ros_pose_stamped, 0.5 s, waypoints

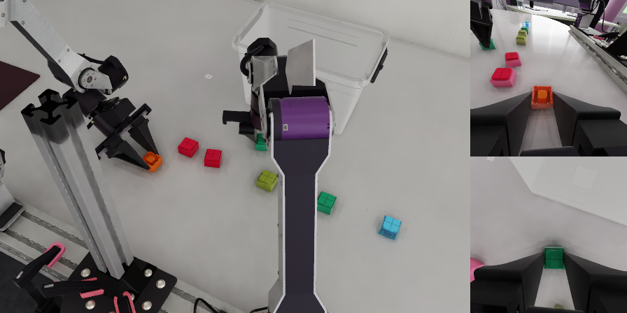R 400 -66 18, 24 10 -97, 37 -93 0, 31. L 242 117 21, -7 -81 -59, -100 6 3, 30. Camera -206 -311 735, 57 30 -76, 46 -89 0
right_pose: {position: {x: 0.4005, y: -0.0659, z: 0.0184}, orientation: {x: -0.973, y: -0.189, z: -0.127, w: 0.025}}
right_gripper: {position: 0.0310}
left_pose: {position: {x: 0.2421, y: 0.1169, z: 0.0206}, orientation: {x: 0.615, y: -0.644, z: 0.301, w: 0.341}}
left_gripper: {position: 0.0303}

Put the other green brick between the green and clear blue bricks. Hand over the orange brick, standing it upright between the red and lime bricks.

right_pose: {position: {x: 0.3607, y: -0.1549, z: 0.0706}, orientation: {x: -0.985, y: -0.112, z: -0.132, w: 0.017}}
right_gripper: {position: 0.0000}
left_pose: {position: {x: 0.2520, y: 0.1176, z: 0.0731}, orientation: {x: 0.796, y: -0.420, z: 0.128, w: 0.417}}
left_gripper: {position: 0.0000}
